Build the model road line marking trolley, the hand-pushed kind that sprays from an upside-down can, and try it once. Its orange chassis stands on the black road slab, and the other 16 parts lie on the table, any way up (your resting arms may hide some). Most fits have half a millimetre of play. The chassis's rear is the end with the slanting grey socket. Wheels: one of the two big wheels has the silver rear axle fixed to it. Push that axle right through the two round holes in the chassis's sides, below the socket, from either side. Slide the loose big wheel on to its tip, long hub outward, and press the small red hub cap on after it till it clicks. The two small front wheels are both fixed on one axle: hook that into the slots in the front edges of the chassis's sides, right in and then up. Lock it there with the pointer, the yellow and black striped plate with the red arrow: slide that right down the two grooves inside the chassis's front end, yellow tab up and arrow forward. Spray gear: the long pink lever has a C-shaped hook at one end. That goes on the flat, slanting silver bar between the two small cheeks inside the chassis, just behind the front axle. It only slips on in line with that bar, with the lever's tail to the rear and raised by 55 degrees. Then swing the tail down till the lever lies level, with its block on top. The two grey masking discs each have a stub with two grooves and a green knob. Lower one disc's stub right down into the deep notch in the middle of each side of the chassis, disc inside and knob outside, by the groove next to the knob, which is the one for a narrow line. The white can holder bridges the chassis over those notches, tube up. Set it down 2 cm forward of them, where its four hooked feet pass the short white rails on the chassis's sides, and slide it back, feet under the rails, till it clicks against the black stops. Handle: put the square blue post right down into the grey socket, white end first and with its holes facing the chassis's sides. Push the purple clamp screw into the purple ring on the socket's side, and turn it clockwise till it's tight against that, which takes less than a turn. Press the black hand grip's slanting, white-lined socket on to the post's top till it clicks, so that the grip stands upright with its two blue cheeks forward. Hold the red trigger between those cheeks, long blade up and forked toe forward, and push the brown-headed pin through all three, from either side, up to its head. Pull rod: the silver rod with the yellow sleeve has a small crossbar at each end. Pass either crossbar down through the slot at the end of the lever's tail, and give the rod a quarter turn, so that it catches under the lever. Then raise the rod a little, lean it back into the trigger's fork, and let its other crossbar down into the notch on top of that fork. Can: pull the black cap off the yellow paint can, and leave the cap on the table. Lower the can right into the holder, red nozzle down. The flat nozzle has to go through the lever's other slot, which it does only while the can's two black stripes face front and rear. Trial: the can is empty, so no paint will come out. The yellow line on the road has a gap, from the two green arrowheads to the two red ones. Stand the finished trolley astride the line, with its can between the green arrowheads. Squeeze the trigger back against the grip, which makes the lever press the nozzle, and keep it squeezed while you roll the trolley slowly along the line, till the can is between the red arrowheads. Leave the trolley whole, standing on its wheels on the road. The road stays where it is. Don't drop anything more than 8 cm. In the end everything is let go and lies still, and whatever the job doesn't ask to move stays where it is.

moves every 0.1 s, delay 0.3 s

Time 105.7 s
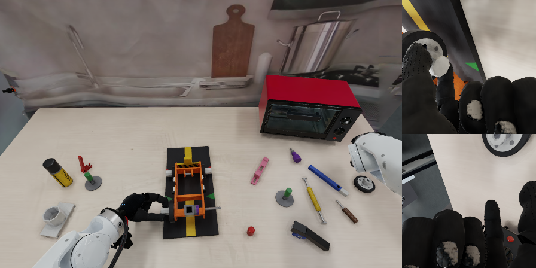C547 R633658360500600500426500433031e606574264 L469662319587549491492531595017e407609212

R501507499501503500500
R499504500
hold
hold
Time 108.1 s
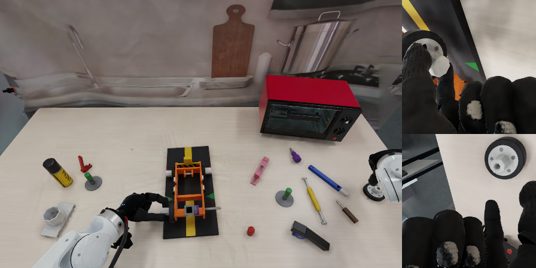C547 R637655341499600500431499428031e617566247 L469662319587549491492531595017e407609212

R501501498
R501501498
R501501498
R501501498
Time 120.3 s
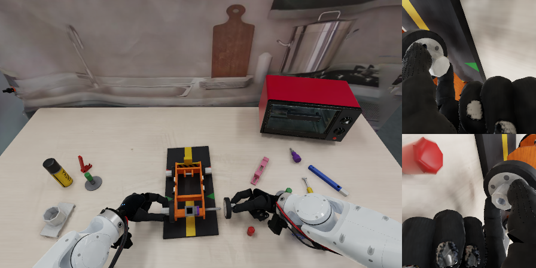C547 R521664323401493492510417445017e605588251 L469662319587549491492531595017e407609212

R493500499
R493500499
R495501499
R497500499
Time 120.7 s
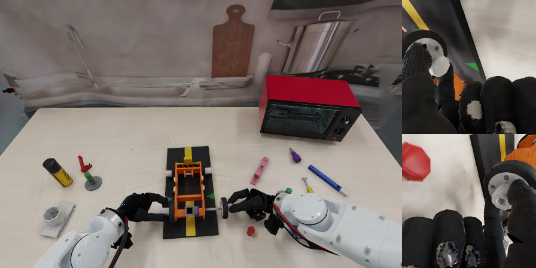C547 R518663323401493492510417445017e604589252 L469662319587549491492531595017e407609212

hold
hold
hold
R494500499
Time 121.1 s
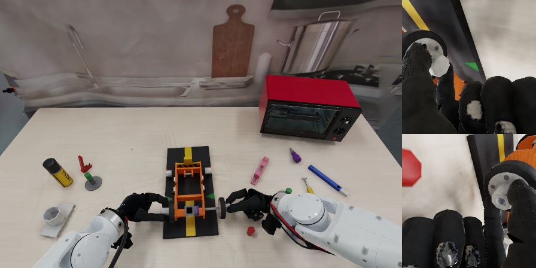C547 R517663323401493492510417445017e604590252 L469662319587549491492531595017e407609212

R489500499
R485499498
R486500498
R487500498
R489500498
R491500498
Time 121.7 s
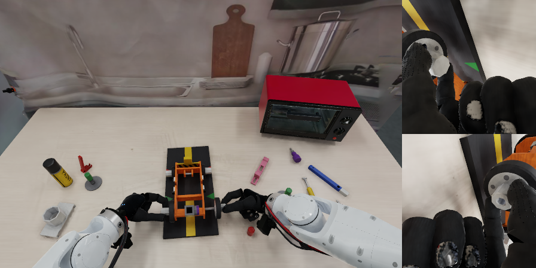C547 R512663322401493492510417445017e603591253 L469662319587549491492531595017e407609212

R495500499
R495500499500499500490
R493500499
R492500499
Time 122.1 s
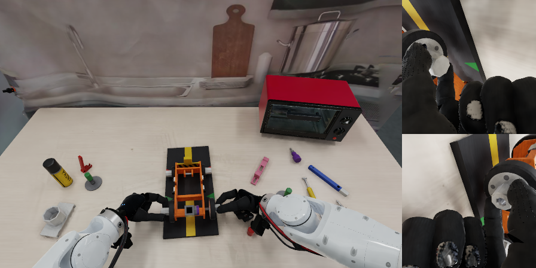C547 R509663322401493492510417445017e601592254 L469662319587549491492531595017e407609212

R493500499
R496500499
hold
hold
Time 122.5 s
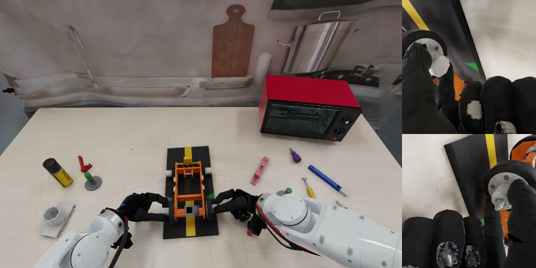C547 R507663322401493492510417445017e601592254 L469662319587549491492531595017e407609212

hold
R499502499502499499490 L499503500501500499490
R498504499503500499490 L499506500503501499490
R499503499502500499490 L499506500503500499490
R500502499 L500504500
L500502500
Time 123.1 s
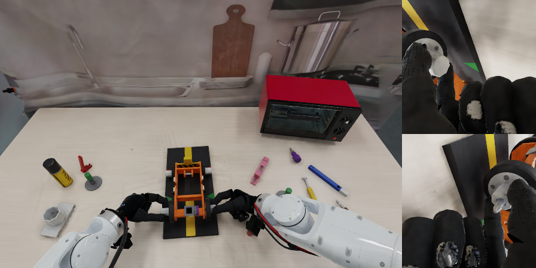C547 R506663322401494491510418444017e600593254 L468662319587549491493530595017e407609212

hold
hold
R500501499500500500520
R500501499500500500520
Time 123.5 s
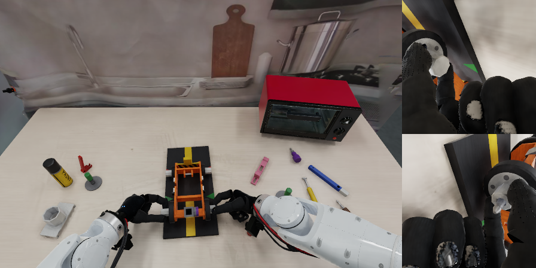C547 R506664322401495491509419443017e600593254 L468663319587548492493528596017e408610212

R500500500500500500513
hold
hold
hold
hold
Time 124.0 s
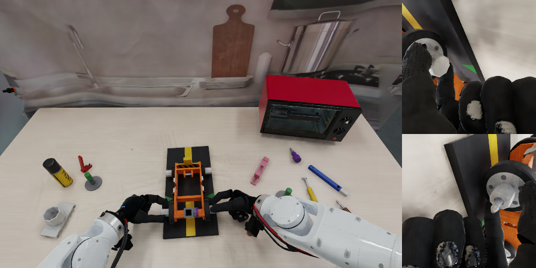C547 R505664322401495491509419443031e600593254 L468664319587548492493528596017e408610212

R503499503 L500502500502500500490
R506497505 L500505500504500500490
R509495508 L500506498
R510494510 L500504498
R514494510503501497500
